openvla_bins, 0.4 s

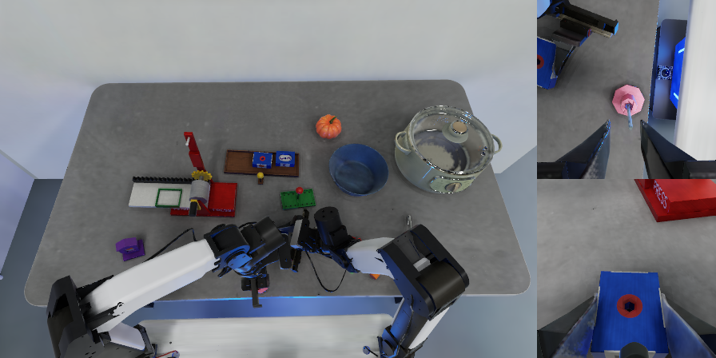R 22 166 919, -83 5 56, 25 -86 45, 46. L -21 217 766, 19 43 88, 11 88 -46, 22. Camera 914, 0 -47 -88

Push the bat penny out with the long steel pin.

128 128 128 128 128 128 1 128 128 128 127 128 129 64
